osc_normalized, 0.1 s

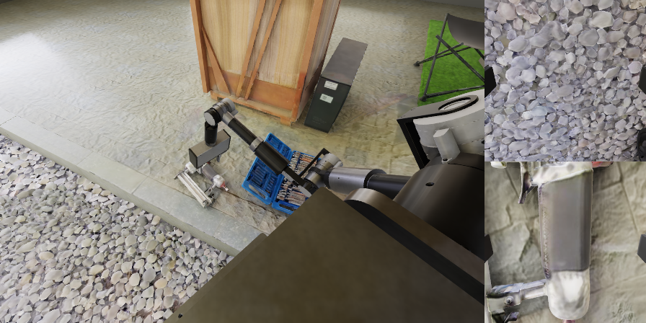R 658 -351 85, 21 0 -98, -1 -100 0, 82. L 531 415 212, -1 0 -100, -1 -100 0, 82. Base. Head -42 50. Camera 126 -53 822, 48 -43 -77, -67 -74 0

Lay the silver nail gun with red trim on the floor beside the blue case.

[0.009, 0.002, -0.038, 0.004, 0.001, 0.002, -0.99, 0.000, 0.000, 0.000, 0.000, 0.000, 0.000, -1.00, 0.000, 0.000, 0.000, 0.000, 0.000]
